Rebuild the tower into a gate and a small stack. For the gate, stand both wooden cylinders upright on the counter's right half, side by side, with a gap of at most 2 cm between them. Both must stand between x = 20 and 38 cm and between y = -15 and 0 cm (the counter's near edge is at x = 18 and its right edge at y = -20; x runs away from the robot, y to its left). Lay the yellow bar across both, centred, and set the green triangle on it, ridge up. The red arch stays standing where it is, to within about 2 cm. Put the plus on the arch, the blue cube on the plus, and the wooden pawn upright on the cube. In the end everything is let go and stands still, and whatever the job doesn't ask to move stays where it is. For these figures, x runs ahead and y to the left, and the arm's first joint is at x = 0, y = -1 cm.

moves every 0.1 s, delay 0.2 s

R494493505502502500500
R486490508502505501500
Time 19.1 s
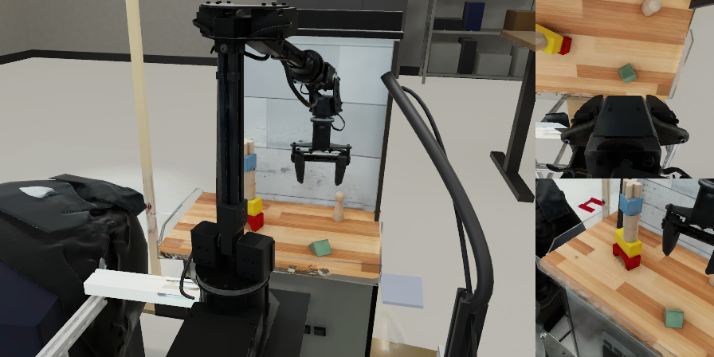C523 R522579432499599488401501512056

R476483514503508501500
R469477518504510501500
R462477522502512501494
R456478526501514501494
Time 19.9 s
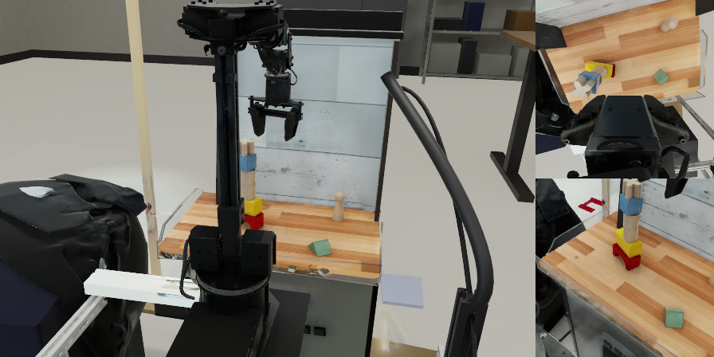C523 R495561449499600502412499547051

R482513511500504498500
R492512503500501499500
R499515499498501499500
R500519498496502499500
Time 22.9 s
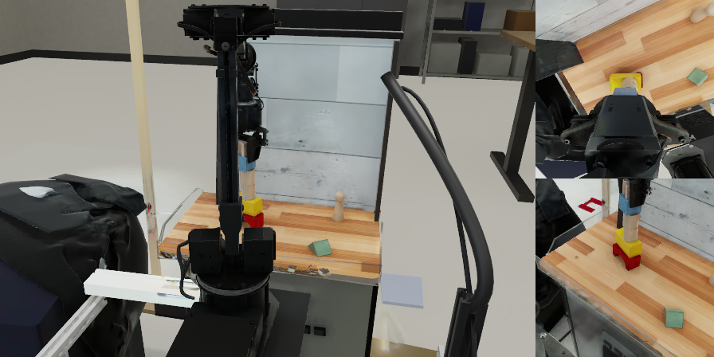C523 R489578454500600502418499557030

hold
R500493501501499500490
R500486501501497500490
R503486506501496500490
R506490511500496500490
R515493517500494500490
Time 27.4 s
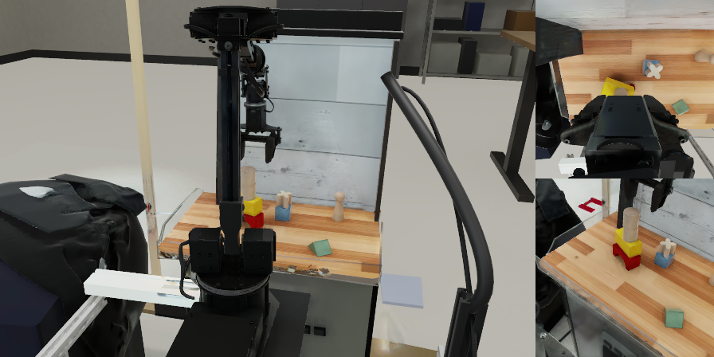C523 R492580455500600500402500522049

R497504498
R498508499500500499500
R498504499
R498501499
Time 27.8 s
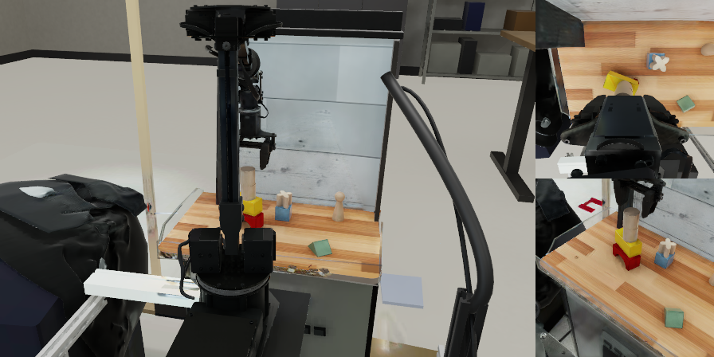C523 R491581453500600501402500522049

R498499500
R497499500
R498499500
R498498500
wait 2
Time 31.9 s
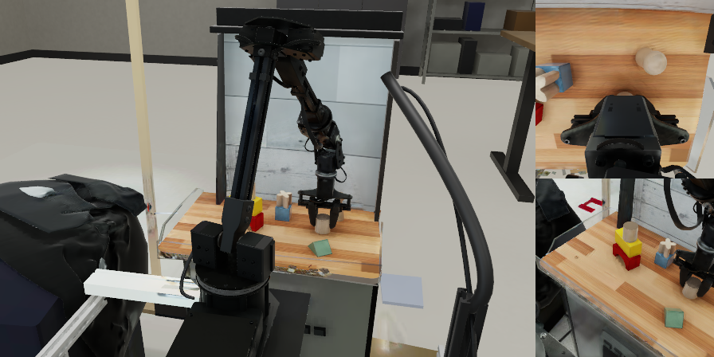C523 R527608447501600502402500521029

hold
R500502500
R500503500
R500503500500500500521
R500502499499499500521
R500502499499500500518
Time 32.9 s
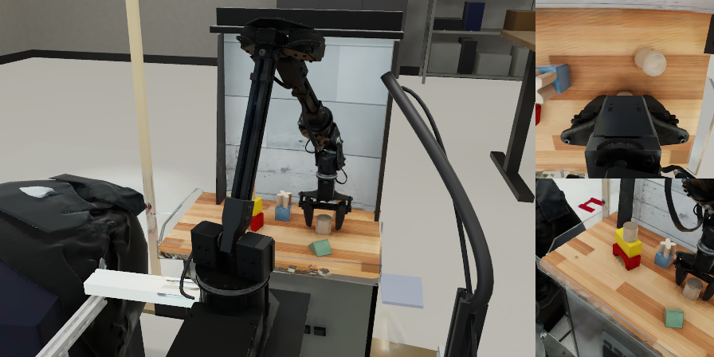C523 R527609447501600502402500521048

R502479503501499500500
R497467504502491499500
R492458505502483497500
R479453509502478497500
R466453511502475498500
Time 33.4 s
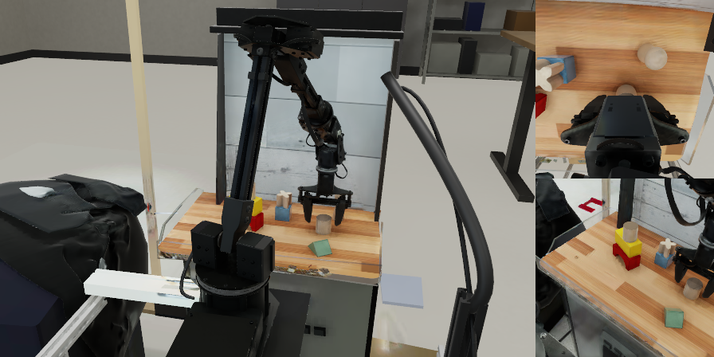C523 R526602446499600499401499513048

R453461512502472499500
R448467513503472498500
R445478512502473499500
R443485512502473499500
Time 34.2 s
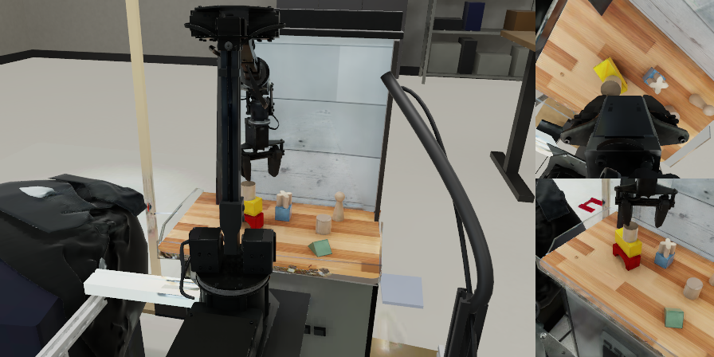C523 R493586453500600501412501452048

R495506499499496500500
R496507499499495500500
R496506499499496500500
R497503499
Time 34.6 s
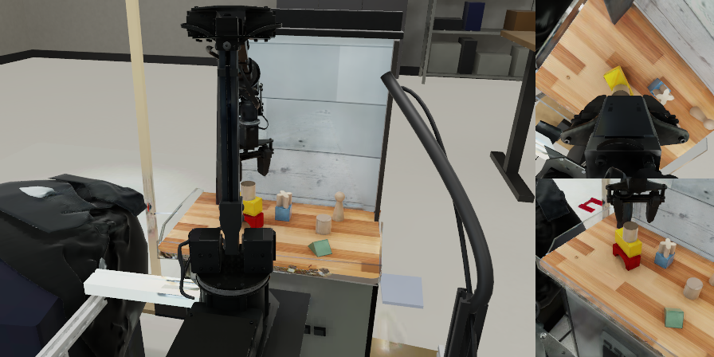C523 R491587454500600502415501447048

R497501500
R497501499
R497501499
R497500500
R497501499
hold
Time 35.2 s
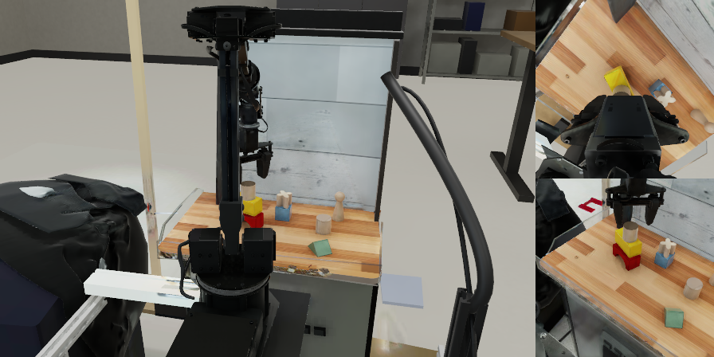C523 R491588454500600502416501446048

hold
hold
hold
R500508501
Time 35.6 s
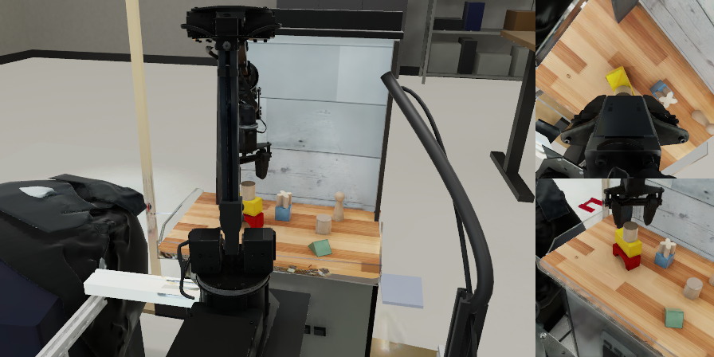C523 R490588453500600502416501445048

R501517500
R501520498
R500515498
R500507500500501500460
R500503499500501500460
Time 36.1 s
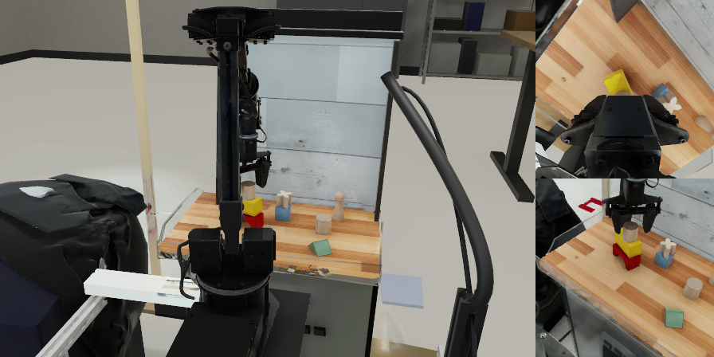C523 R490594454500600503416501445048

R500501499500501500465
R500501499500500500473
R500501499500500500473
R500501499500500500473
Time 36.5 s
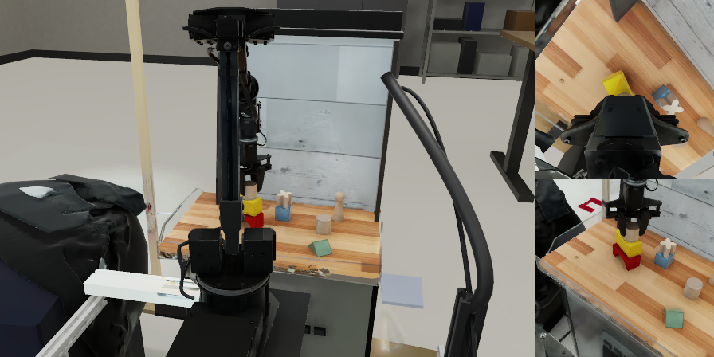C523 R490594454500600503416501445028

R502493501
R503485502501499500490
R511483501501494499490
R518483500501490499490
R535483496502483499490
R550484493502478499490
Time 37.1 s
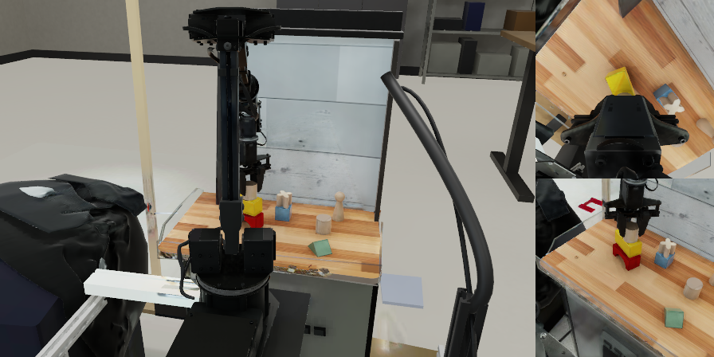C523 R493592452500600500425500434028

R556500490501477499490
R555517488500477499490
R541533490499478500490
R529543492499479501490
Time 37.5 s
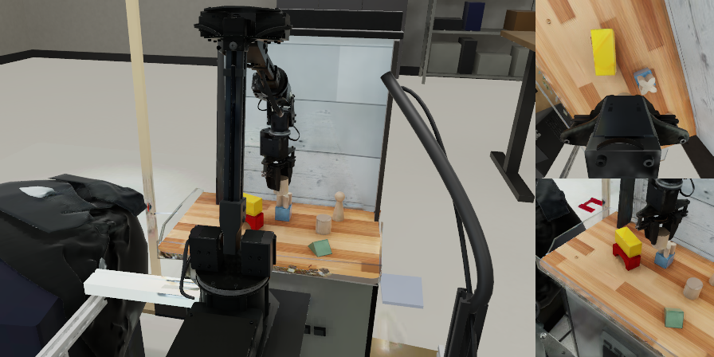C523 R510591451500600504451504413028

R515540494498483501490
R508530495498489500490
R504518497499493500490
R502512498499495501490
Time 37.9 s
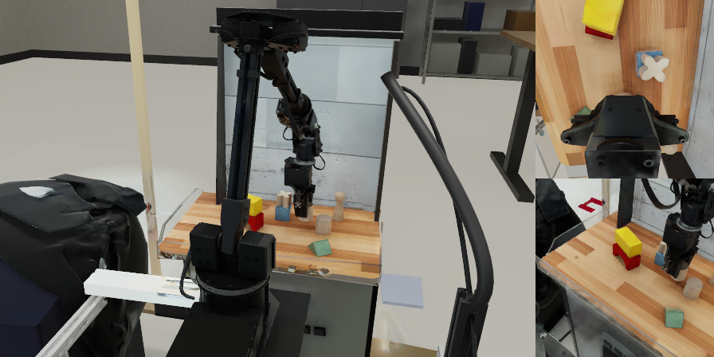C523 R517606449501600503475503403028

R502505499
R503502499
R503500499
R503500500
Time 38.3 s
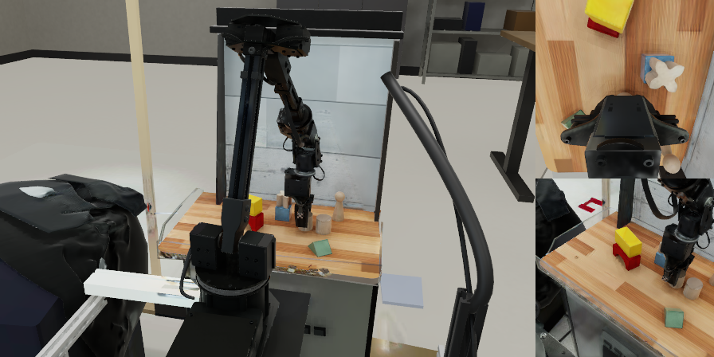C523 R517609449500600502480502402028

R503500499
R503500500
R502499500
R501500500
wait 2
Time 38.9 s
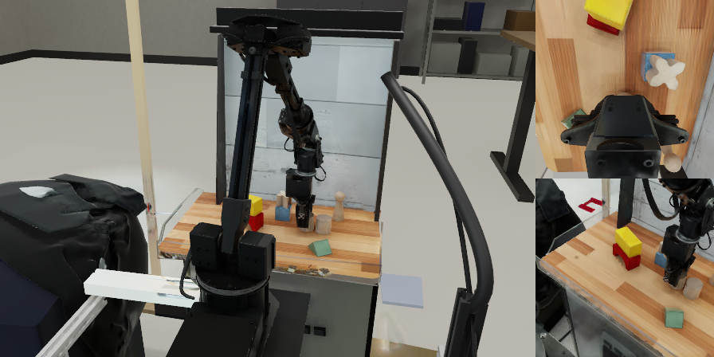C523 R518609449500600502479502402028

hold
hold
R500501500
R500503500
R500502501500500499521
R500501500500500499521
R500502500500500500518
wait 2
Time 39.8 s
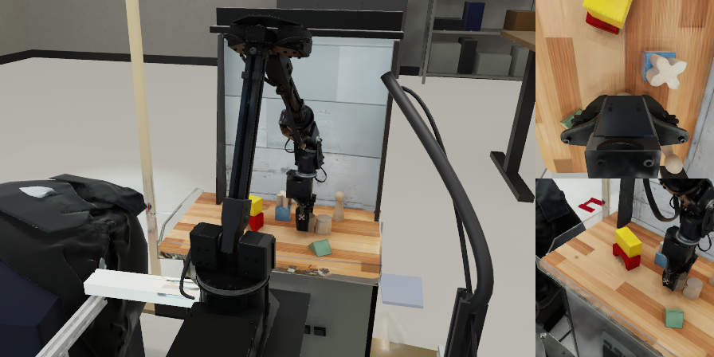C523 R518609449500600502479502402047

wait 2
R500489502
R501478503501500500500
R497463504501504499500
R493453505502509498500
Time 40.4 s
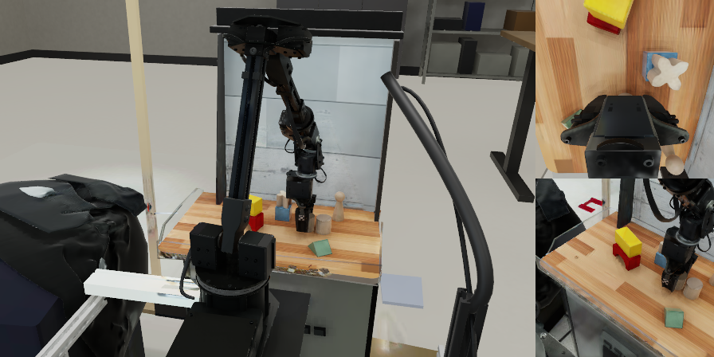C523 R517607447498600499478498403047

R483454508503510498500
R472462510503509498500
R456476512502510498500
R444485514501511499500
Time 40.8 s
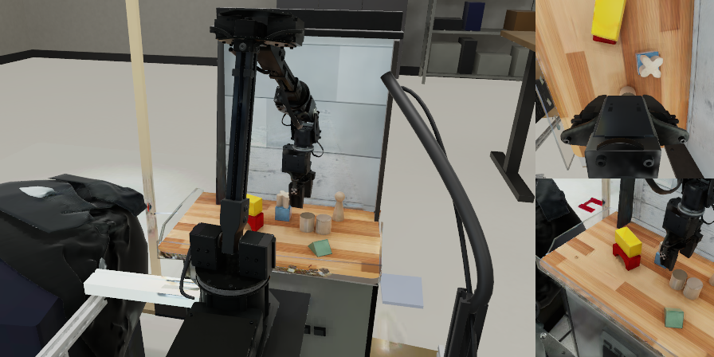C523 R512594449499600500462500407047

R444499513501509500500
R450508513502508500500
R468511506500504500500
R483510500498501500500
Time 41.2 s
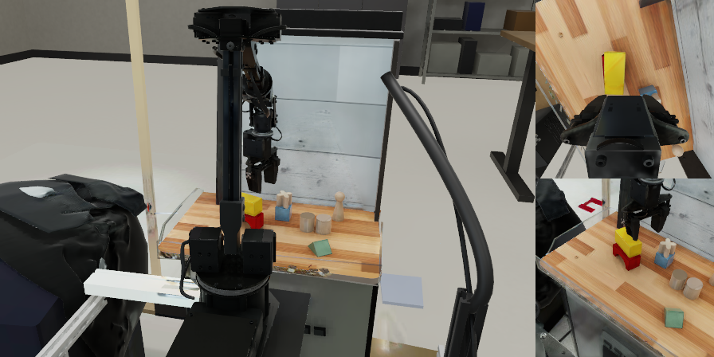C523 R493592454500600503446503416047

R493510498
R497509499500502500500
R497506499
R498503498
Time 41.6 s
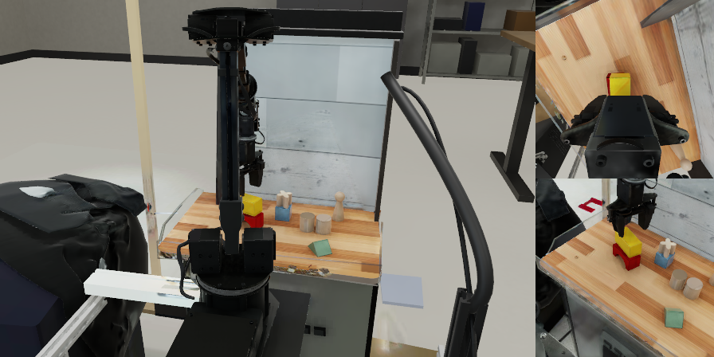C523 R490595455500600503444503417047

R498501499
R498500499
R497501499
R497501499
R498500500
hold
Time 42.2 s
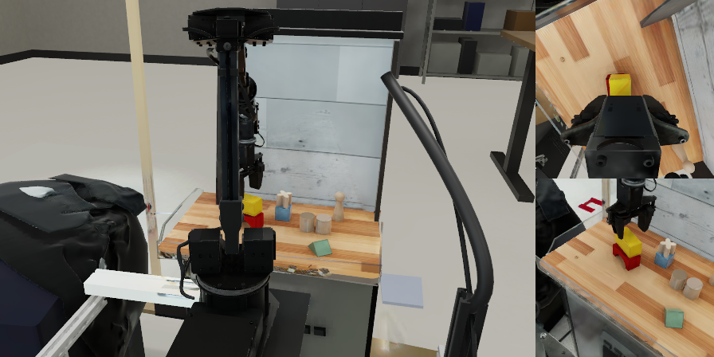C523 R489595455500600503444502417047

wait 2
R500508500499499500500
R500517499499498500500
R500519498
R500515497
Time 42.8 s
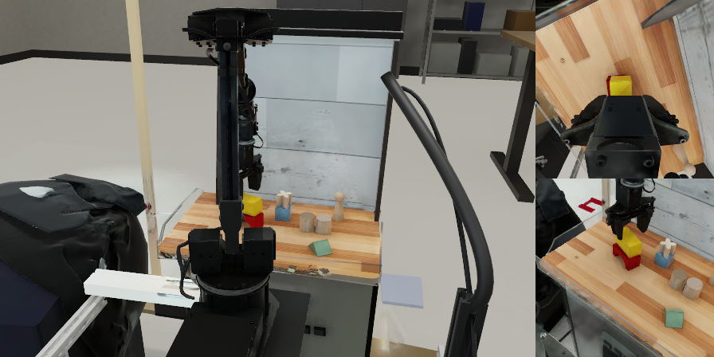C523 R489598455500600503444502417047

R500507500500500501460
R500502500500500501460
R500500500500499500466
R501500500500499500472
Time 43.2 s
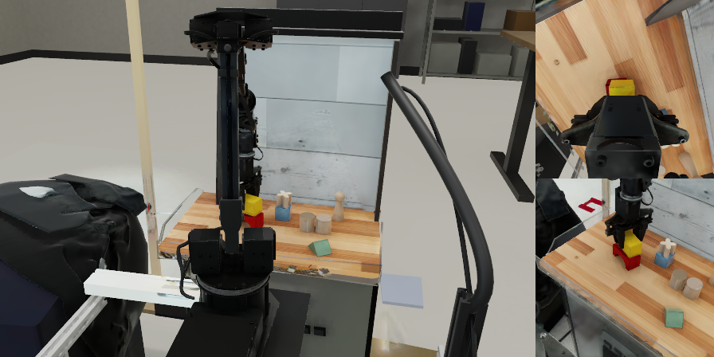C523 R489602454500600502443501418028

R501500500500499500472
R501499500500499500472
hold
hold
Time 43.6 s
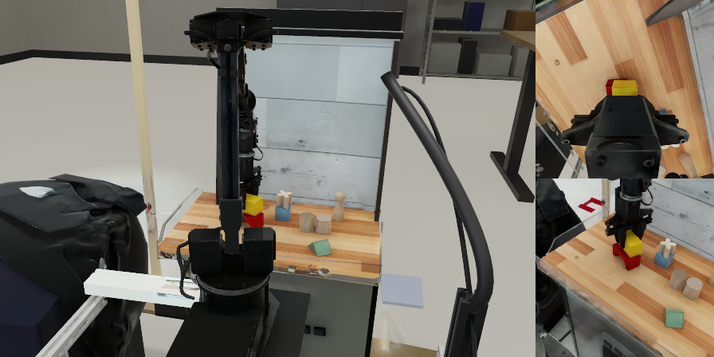C523 R489602454500600502444501417028

hold
hold
R502493502501500500490
R504485503
R512480500501497499490
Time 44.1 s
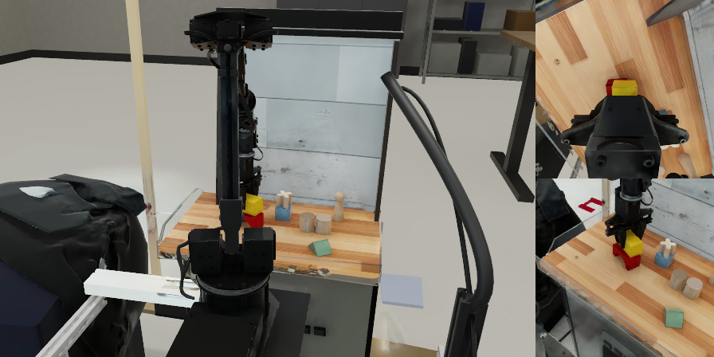C523 R489602454500600502445501417028

R520478499502494499490
R538473497503492499490
R551471494503490499490
R559481490502490499490
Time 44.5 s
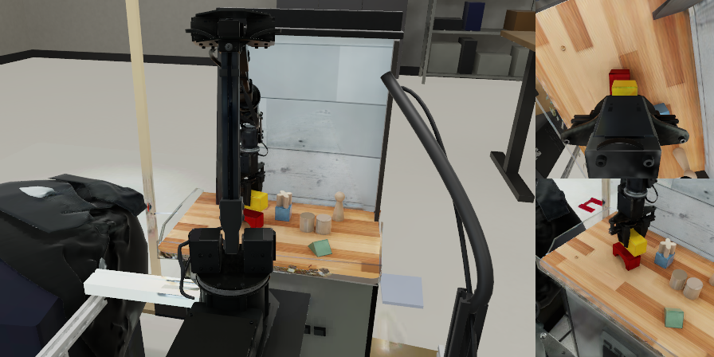C523 R494597452499600499455499411028

R562490489501490500490
R553503491501492499490
R545512495503495498490
R526519496502496500490
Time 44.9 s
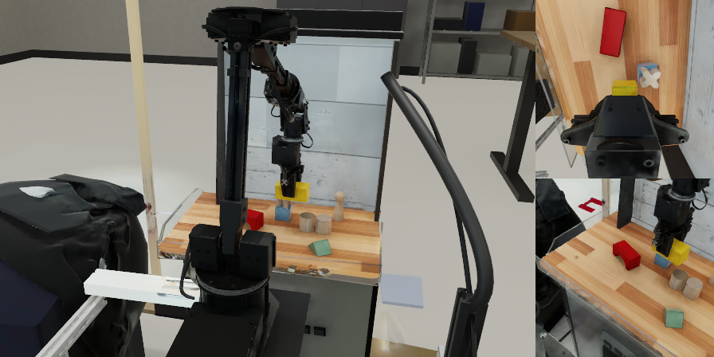C523 R518593448500600502472502404028

R512524494499497501490
R504519496
R501513497499499501490
R501505500
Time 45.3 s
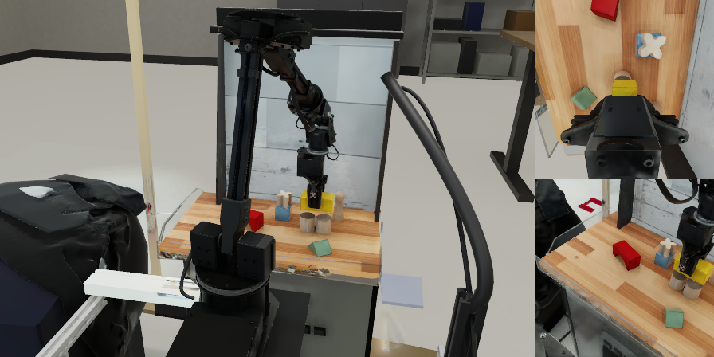C523 R523600448501600502478502402028

R501502500
hold
hold
hold
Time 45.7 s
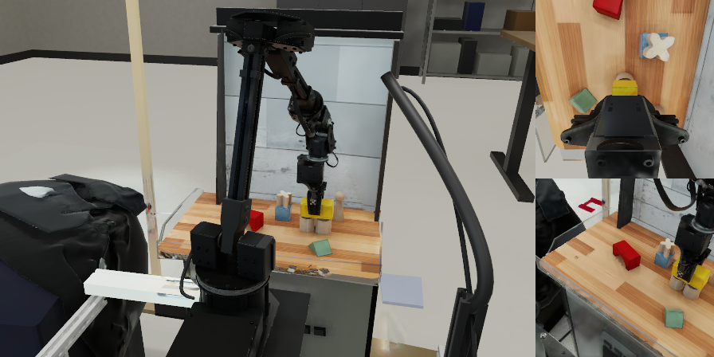C523 R523601447500600502478502402028

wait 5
R498499501
R495497501501500499490
R494497501
R495501500
R497504500499499500490
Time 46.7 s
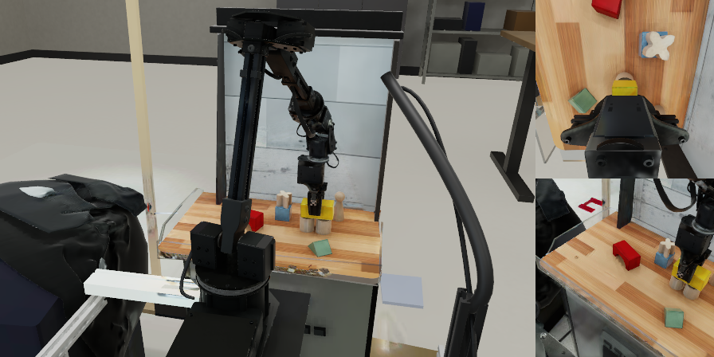C523 R523602447500600501477501403028

R497503501
R498502501500499500521
R498501501500499500521
R498501501500499500518
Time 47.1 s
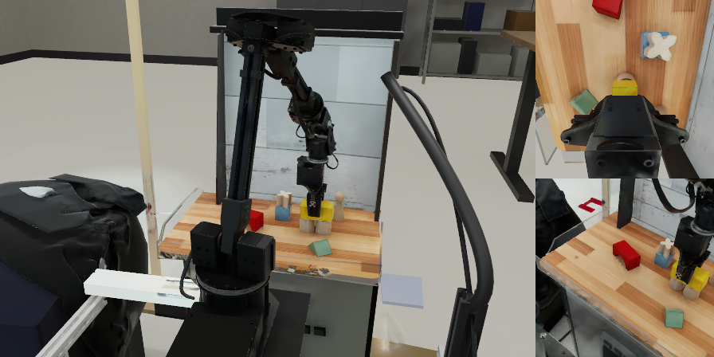C523 R523602447500600502477502403038

R497500501
R497500501
R498501501
hold
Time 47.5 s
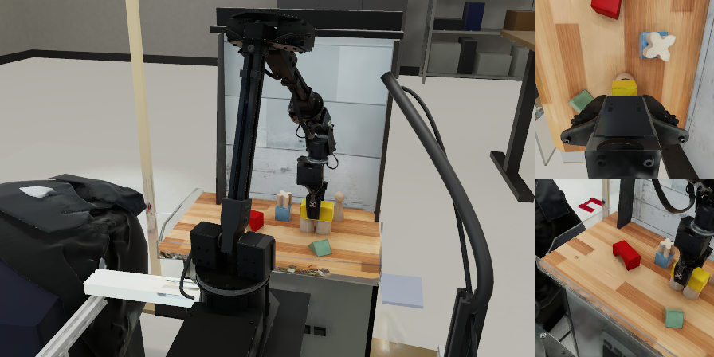C523 R522602447500600502478502403048

hold
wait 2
R502489501
R504479502501499500500
R506467499502510498500
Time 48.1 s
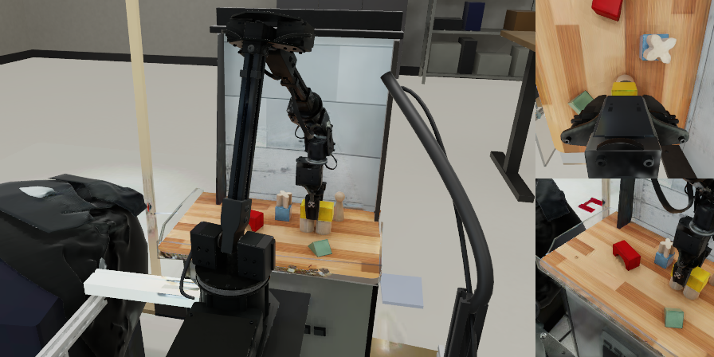C523 R522602447499600500478499402048

R506459494502521497500
R506460483502524497500
R506466472501524498500
R507480471501520498500
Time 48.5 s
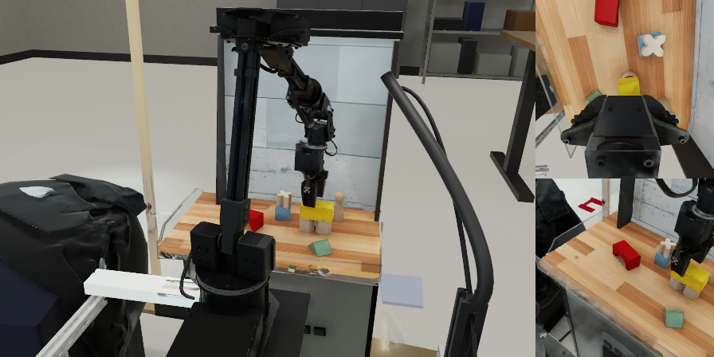C523 R521590443499600500454499411048

R508489477503516497500
R507502481502514498500
R506509482501515498500
R504525485500521499500
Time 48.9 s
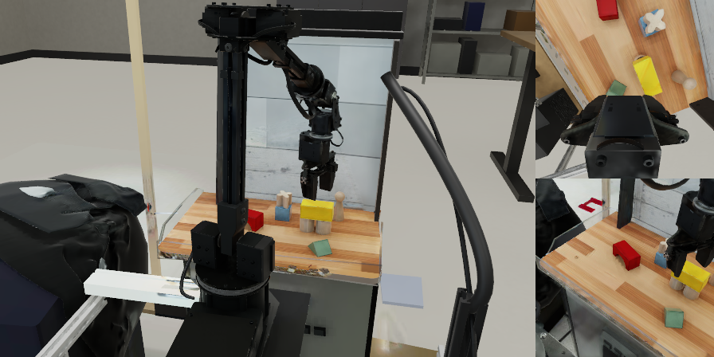C523 R522589434499600501435500424048

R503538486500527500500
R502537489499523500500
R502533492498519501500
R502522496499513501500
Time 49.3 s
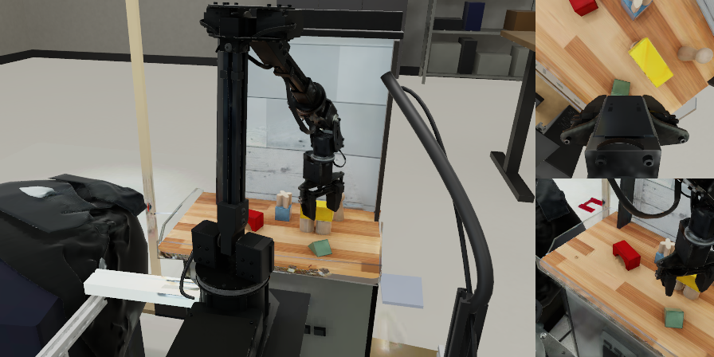C523 R523599431501600503416502446048

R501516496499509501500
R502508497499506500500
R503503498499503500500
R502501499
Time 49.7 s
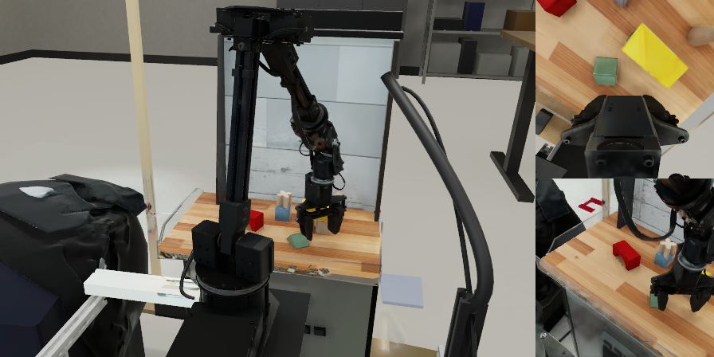C523 R523605431500600502410501457048

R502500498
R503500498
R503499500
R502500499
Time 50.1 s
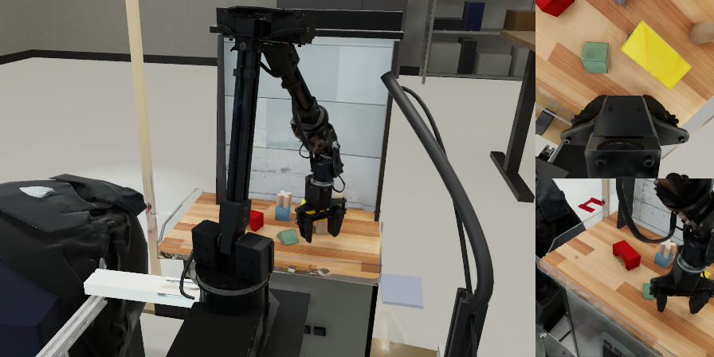C523 R523606430500600502409501458048

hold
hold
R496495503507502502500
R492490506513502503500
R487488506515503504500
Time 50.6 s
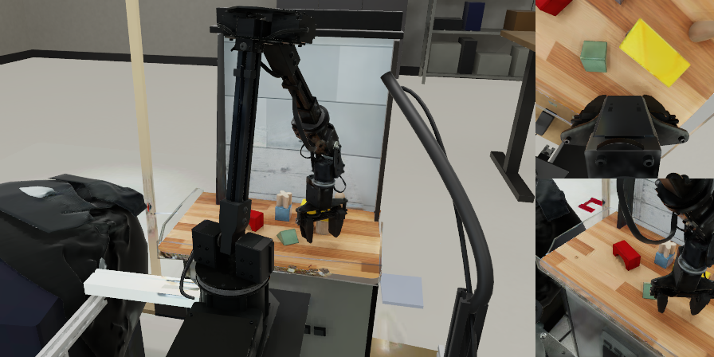C523 R523606431499600504408500460048

R484486509516503503500
R483490509515504503500
R483493510514504504500
R484499509512503504500
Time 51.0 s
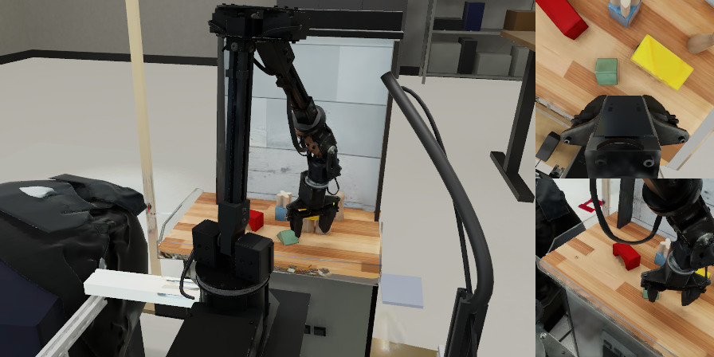C523 R517603433492596525406501467048

R484504507510502504500
R487507505509502503500
R490507504508502502500
R493505502504501501500
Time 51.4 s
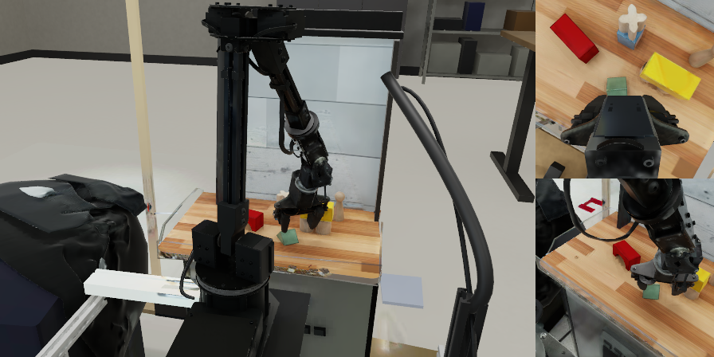C523 R512603436489591540404501471048

R496502500
R498501500
R498501500
R498501500
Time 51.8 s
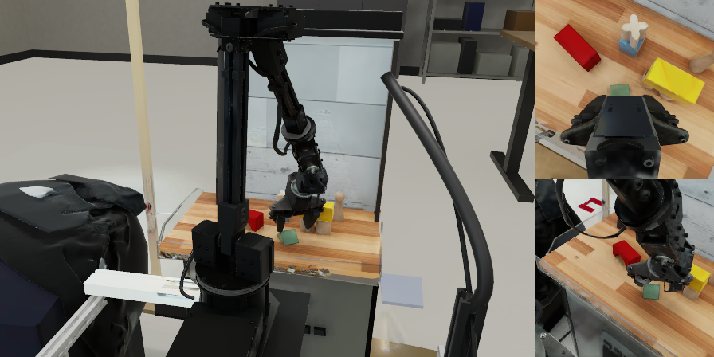C523 R511604437489589544404501473048

R497501499
hold
hold
hold
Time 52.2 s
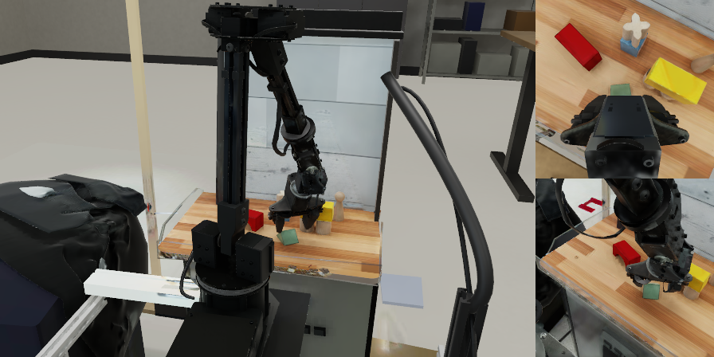C523 R511604437489589543404501472048

hold
R499507502500500500493
R498514504500500500493
R498515505
R499512506500500500500
